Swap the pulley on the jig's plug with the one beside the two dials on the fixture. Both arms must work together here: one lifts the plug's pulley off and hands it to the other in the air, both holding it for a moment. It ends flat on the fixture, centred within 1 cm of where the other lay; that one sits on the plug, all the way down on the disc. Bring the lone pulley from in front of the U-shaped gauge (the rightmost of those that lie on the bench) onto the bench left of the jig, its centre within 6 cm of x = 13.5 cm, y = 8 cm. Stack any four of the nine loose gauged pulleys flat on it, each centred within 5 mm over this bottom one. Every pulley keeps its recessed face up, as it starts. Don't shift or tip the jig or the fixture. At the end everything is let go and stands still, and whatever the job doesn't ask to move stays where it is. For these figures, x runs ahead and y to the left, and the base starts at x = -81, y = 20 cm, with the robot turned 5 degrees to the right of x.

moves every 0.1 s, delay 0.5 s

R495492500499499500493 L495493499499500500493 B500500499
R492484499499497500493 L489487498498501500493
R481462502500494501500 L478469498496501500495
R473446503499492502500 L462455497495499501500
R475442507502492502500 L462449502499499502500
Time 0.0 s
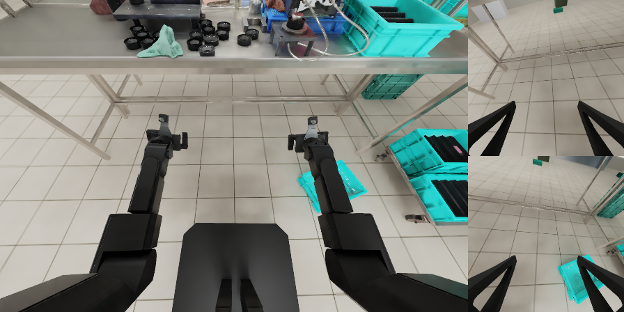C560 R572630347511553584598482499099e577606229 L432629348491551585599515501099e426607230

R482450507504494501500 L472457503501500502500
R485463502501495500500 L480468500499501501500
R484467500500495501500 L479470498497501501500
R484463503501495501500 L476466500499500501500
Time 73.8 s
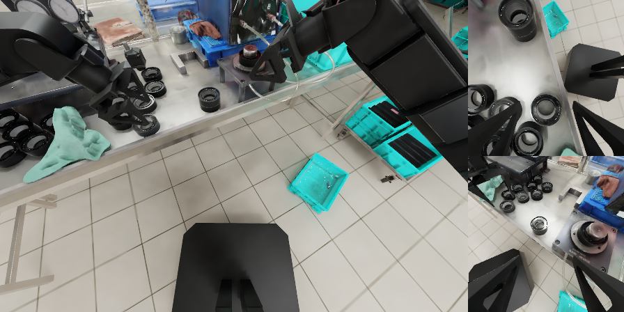C561 R516549336433567532543500590085e615543288 L446571320542590510523500403082e376516260

L493506501e498506496
L493506501e498506496
L494502502
L495497504
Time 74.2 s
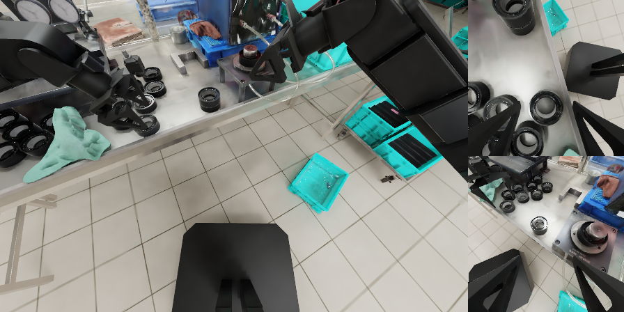C561 R516549336433567532543500590085e615543288 L445574320541590510522501402082e375517259

L495497503
L495497503
L495497503
L495497503
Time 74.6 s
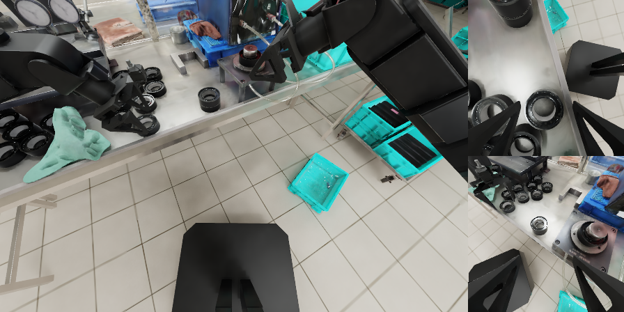C561 R516549336433567532543500590085e615543288 L444578319541591509522499403082e375519259

L496498502
L496498501
L497499500
L498499500
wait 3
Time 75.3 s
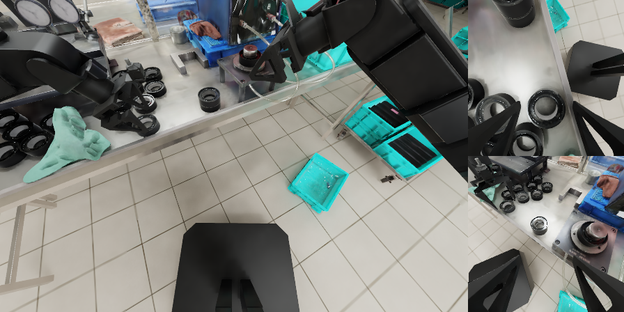C561 R516549336433567532543500590085e615543288 L443577320541591510523500403082e375519259

L500495500
L500490500
L502484500500495499500
L503480501501491499500
L506483496502488500500
L510488493501485500500
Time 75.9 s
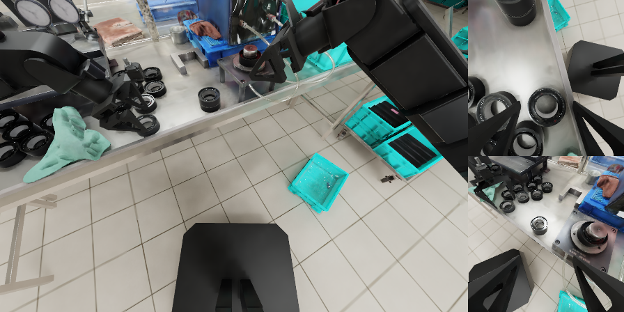C561 R516549336433567532543500590085e615543288 L443577320541591510524500403082e375519258

L512491489500486500500
L512492490501486500500
L513492489501485499500
L513493488500485499500
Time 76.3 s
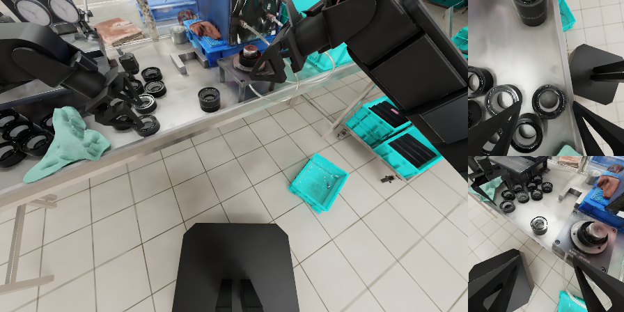C561 R516549336433567532543500590085e615543288 L441573321539591515536500407082e374517256

L513497487499487499500
L513500488499487499500
L512506490499493500460
L513511490499500500460
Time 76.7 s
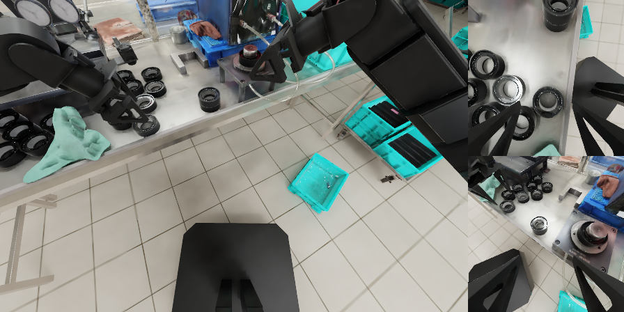C561 R516549336433567532543500590085e615543288 L442570321533591527562501421082e373516253

L510513493499500499470
L510511494499501499491
L510509494
L511508495498503499500e502509506
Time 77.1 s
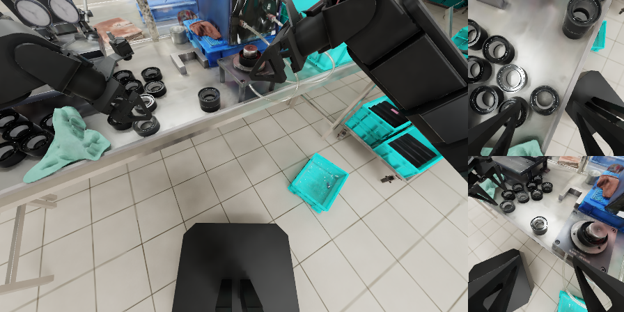C561 R516549336433567532543500590085e615543288 L443569320525590535579501439075e372516252

L510509496499503499500e502509505
L509509497
L508506499
L508505497
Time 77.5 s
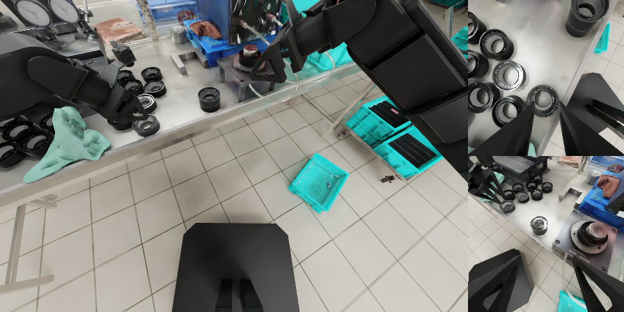C561 R516549336433567532543500590085e615543288 L443572319524590536582502443037e372518252

L508503497
L508502498
L507502498
L508502498
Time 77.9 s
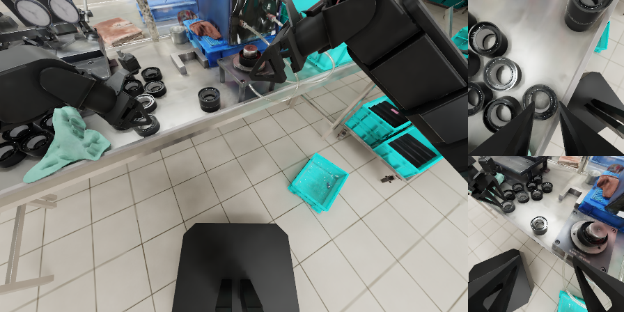C561 R516549336433567532543500590085e615543288 L444575318524590535582501442037e373520252

L508502498
L506501499
L502500499
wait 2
L502500499
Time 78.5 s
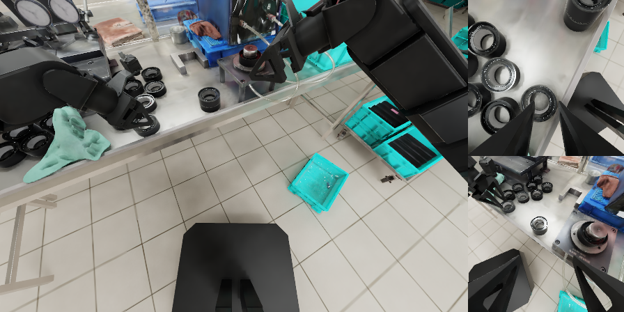C561 R516549336433567532543500590085e615543288 L445576318525590535581501442037e373520253

L502501499
L503501498
L504501497
L504501497
L504501497
L502501498
L501501498
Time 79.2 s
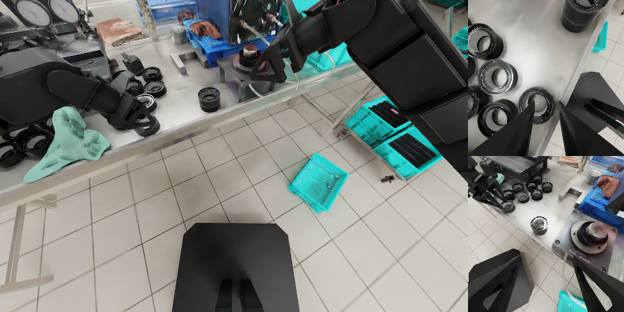C561 R516549336433567532543500590085e615543288 L446576318525590535581500441037e373520253

hold
hold
L501502499
L500504500
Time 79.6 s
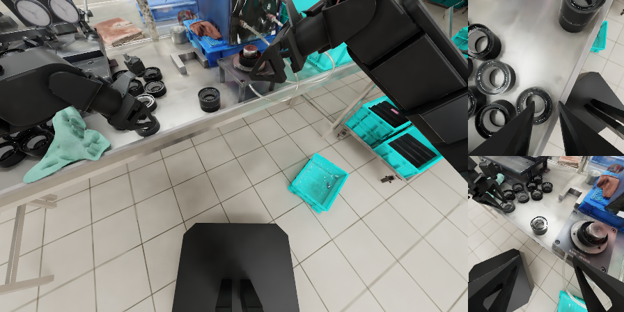C561 R516549336433567532543500590085e615543288 L447576318525590535581500441037e373521254

L500508500
L500511500
L499514500
L499514501
L498510501
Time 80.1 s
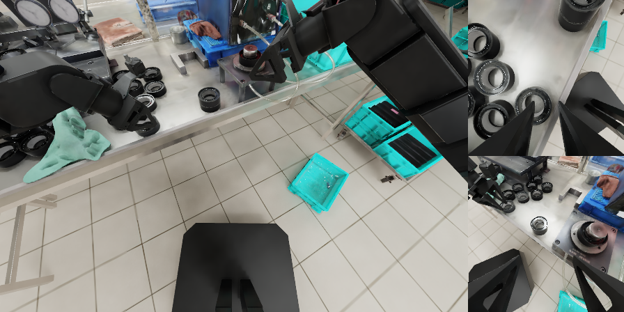C561 R516549336433567532543500590085e615543288 L447577317525590535580500441037e373521254

L496507503
L496507503
L495507502
L495507502
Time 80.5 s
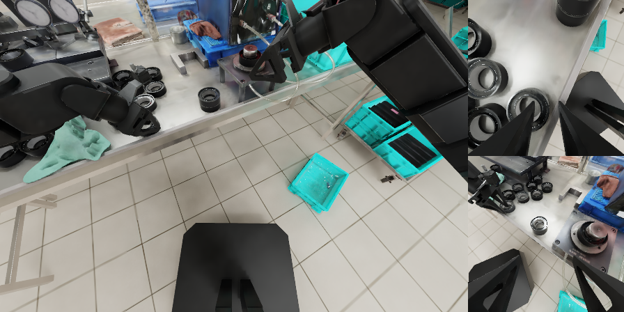C561 R516549336433567532543500590085e615543288 L448581316526590535580500439037e374522255

L495507502
L495507502498498501470
L495507502498498501470
L493506503499497501483
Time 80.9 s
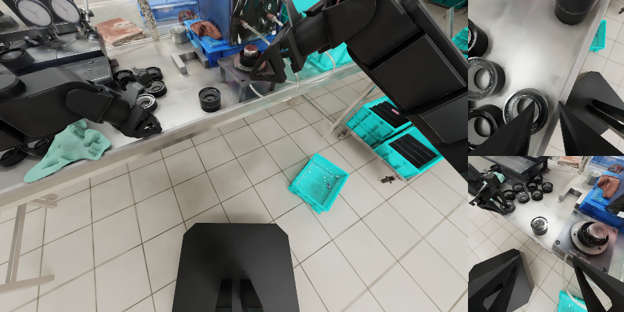C561 R516549336433567532543500590085e615543288 L448581316527589536579500439037e374523255

L494504501499498501492
L495504501499499501492
L495504500498499501492
L495498500
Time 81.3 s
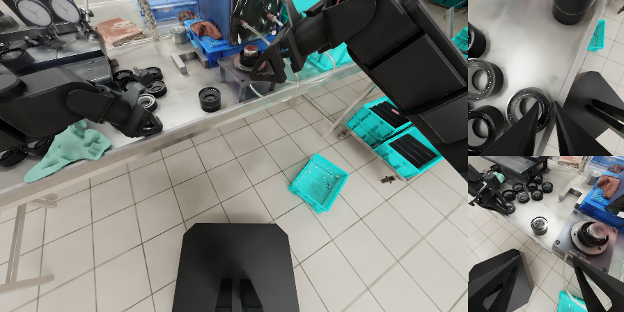C561 R516549336433567532543500590085e615543288 L449582316527589535579500439020e374523255

L495492501
L498477503
L502464505
L517457515504500499490
L531456522505501499490
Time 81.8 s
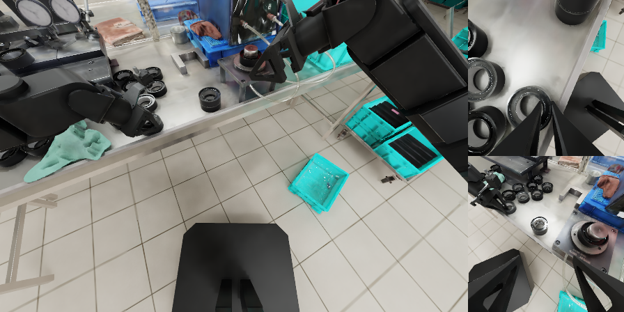C561 R516549336433567532543500590085e615543288 L448582317527590536579501439016e374523255

L542465521504504498490
L539471520504503498490
L532475520503501499490
L519480515504501499490
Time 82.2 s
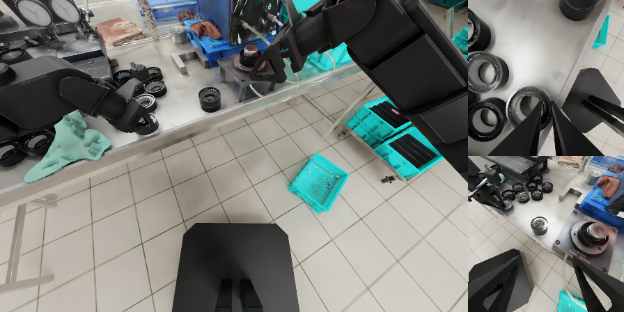C561 R516549336433567532543500590085e615543288 L447578317523592531582499442016e375522257

L521481515504501499490
L525482515
L537479518503501499490
L537485515503501499490
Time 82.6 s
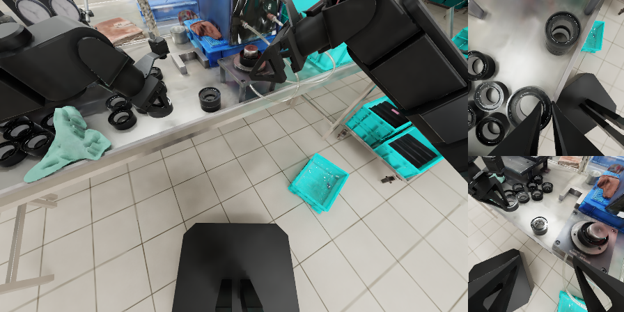C561 R516549336433567532543500590085e615543288 L461569323524592531580499440016e381522270

L531490514503501499490e524488526
L525493511e521485521
L514489509
L511493510
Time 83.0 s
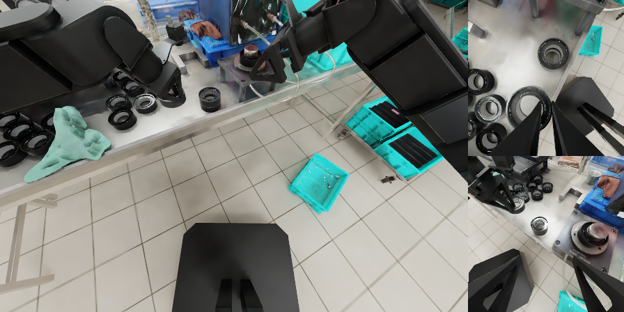C561 R516549336433567532543500590085e615543288 L470565328524591532581499441016e388523280

L509497511
L509498511
L507499508e507491506
L506499507e506490505
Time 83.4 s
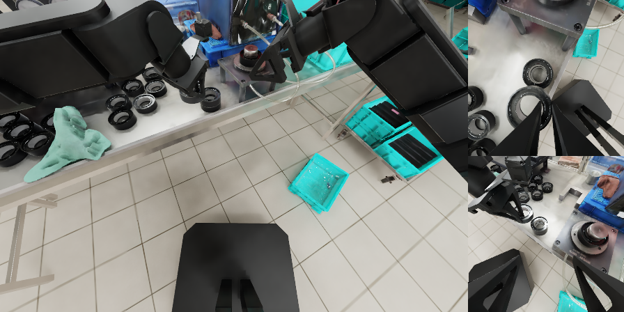C561 R516549336433567532543500590085e615543288 L482565331525592532580499440016e398521290

L504495506
L505491508
L505492508503500499490
L504494508
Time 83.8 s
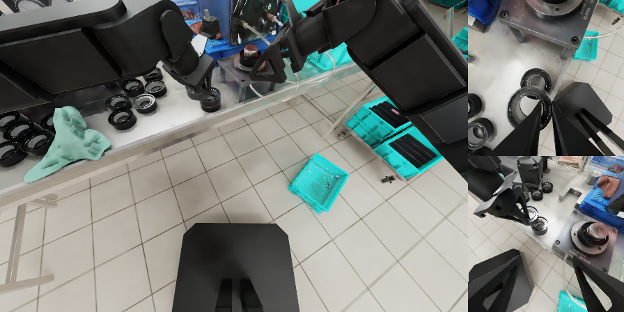C561 R516549336433567532543500590085e615543288 L485566334526591533580499440016e401521292

L504494506
L502493504
L502491503
L502491503
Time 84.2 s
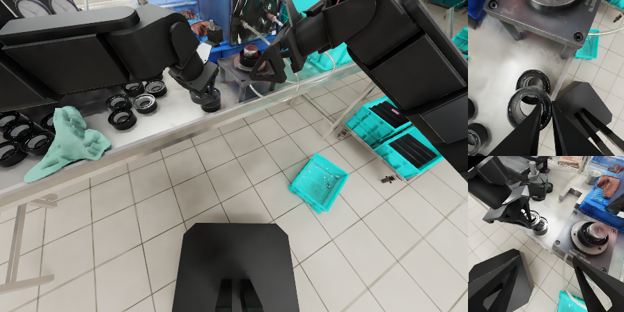C561 R516549336433567532543500590085e615543288 L486569335525592532580499440016e403520294

L502492503
L502492503
L502493502
L501494502
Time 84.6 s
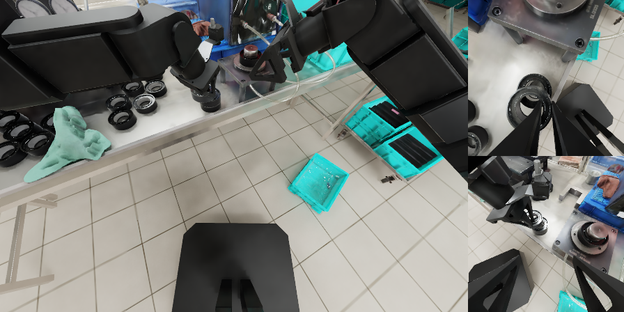C561 R516549336433567532543500590085e615543288 L487569337525591533580500440016e404520294

L501495501
L500496501
L500498500
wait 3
L502499502
L503500503
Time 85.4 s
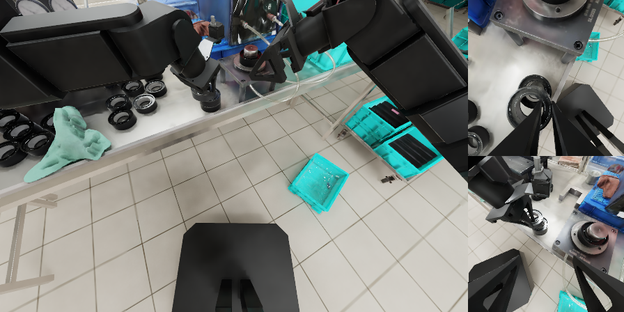C561 R516549336433567532543500590085e615543288 L487568337525591534580500440016e404520295

L505502505
L505503507
L505504507
L503504505
L502506504
L502508503
L501508502
L500508500
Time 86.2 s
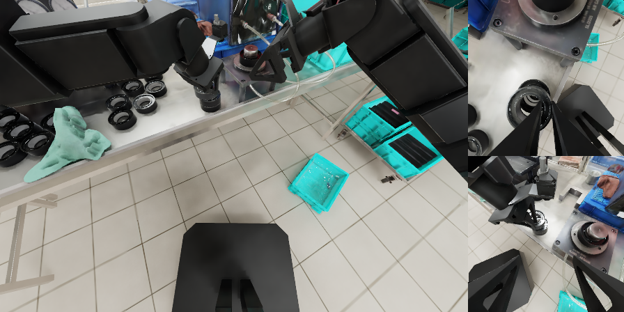C561 R516549336433567532543500590085e615543288 L489568339525590534580500440016e406520296

L499508500
L499508499
L499508498
L499508498
